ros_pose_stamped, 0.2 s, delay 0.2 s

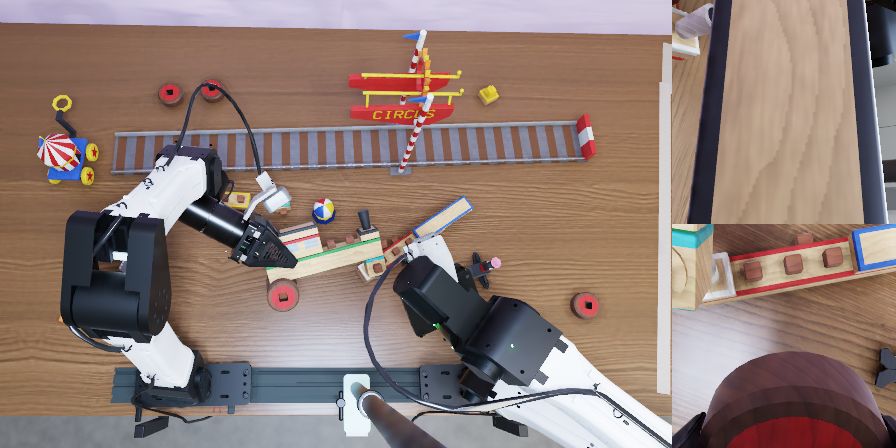R 155 -134 186, 44 10 -89, 39 -92 9, 51. L 202 79 156, -39 -85 -34, -47 -13 87, 31. Camera 40 21 912, 28 -2 -96, 0 -100 2
right_pose: {position: {x: 0.1552, y: -0.1339, z: 0.1865}, orientation: {x: -0.951, y: -0.202, z: -0.234, w: 0.001}}
right_gripper: {position: 0.0509}
left_pose: {position: {x: 0.2017, y: 0.0792, z: 0.1558}, orientation: {x: 0.751, y: -0.324, z: -0.014, w: 0.575}}
left_gripper: {position: 0.0314}

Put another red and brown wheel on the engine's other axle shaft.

right_pose: {position: {x: 0.1551, y: -0.0826, z: 0.2134}, orientation: {x: -0.945, y: -0.190, z: -0.262, w: 0.037}}
right_gripper: {position: 0.0092}
left_pose: {position: {x: 0.2015, y: 0.0793, z: 0.1557}, orientation: {x: 0.751, y: -0.325, z: -0.015, w: 0.575}}
left_gripper: {position: 0.0000}
